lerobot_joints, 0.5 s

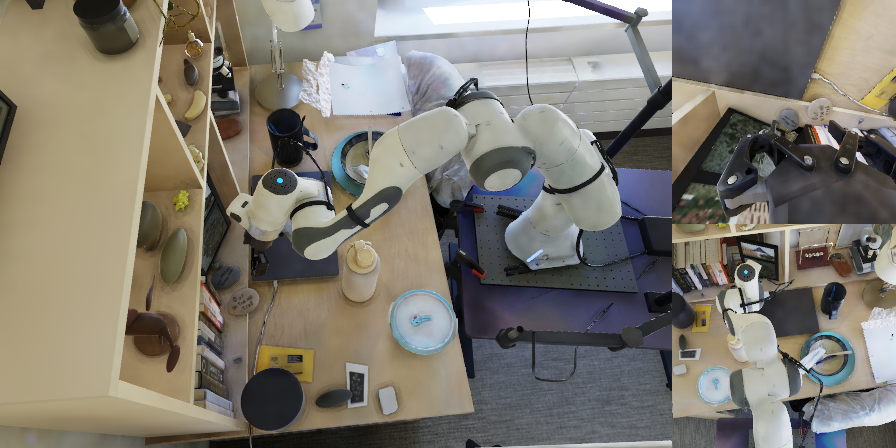R joints 5 45 7 -82 -2 146 -11, 794 160 125, 31 13 -94, -34 94 2, 88. Camera 550 603 1231, 2 -45 -89, -100 -6 1
{"j1.pos": 5.4, "j2.pos": 44.8, "j3.pos": 6.7, "j4.pos": -82.1, "j5.pos": -1.7, "j6.pos": 145.9, "j7.pos": -10.5, "grip.pos": 100}

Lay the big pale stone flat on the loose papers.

{"j1.pos": 12.1, "j2.pos": 56.5, "j3.pos": 4.4, "j4.pos": -64.7, "j5.pos": -4.2, "j6.pos": 136.9, "j7.pos": -5.8, "grip.pos": 100}
